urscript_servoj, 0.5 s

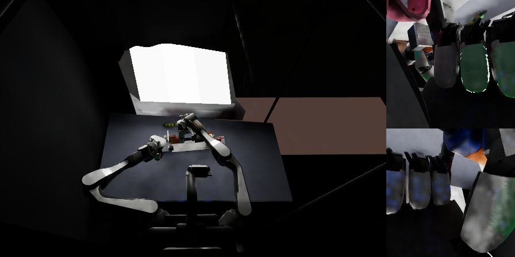R joints -5 -125 135 -5 -51 -38, 508 89 95, -52 45 -73, -83 -6 55, 42, tips 29 107 71, 31 39 76, 19 75 5, 35 73 -7, 50 72 -24. L joints 20 -42 45 46 30 9, 387 222 104, -20 -43 -88, 98 -8 -18, 34, tips 39 -108 66, 38 -48 69, 19 -76 8, 34 -74 -5, 46 -74 -24. Camera -182 24 1294, 54 -1 -84, 0 -100 1
servoj([-0.0950, -2.1888, 2.3561, -0.0810, -0.8982, -0.6605]) # right
rq_move(142) # right
set_thumb([0.029, 0.107, 0.071]) # right
set_index([0.031, 0.039, 0.076]) # right
set_middle([0.019, 0.075, 0.005]) # right
set_ring([0.035, 0.073, -0.007]) # right
set_little([0.050, 0.072, -0.024]) # right
servoj([0.3437, -0.7303, 0.7909, 0.8093, 0.5210, 0.1545]) # left
rq_move(163) # left
set_thumb([0.039, -0.108, 0.066]) # left
set_index([0.038, -0.048, 0.069]) # left
set_middle([0.019, -0.076, 0.008]) # left
set_ring([0.034, -0.074, -0.005]) # left
set_little([0.046, -0.074, -0.024]) # left

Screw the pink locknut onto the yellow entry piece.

servoj([-0.0922, -2.2216, 2.3914, -0.0738, -0.9019, -0.6726]) # right
rq_move(175) # right
set_thumb([0.029, 0.108, 0.071]) # right
servoj([0.3607, -0.8542, 1.2182, 0.1060, 0.3711, 0.5721]) # left
rq_move(255) # left
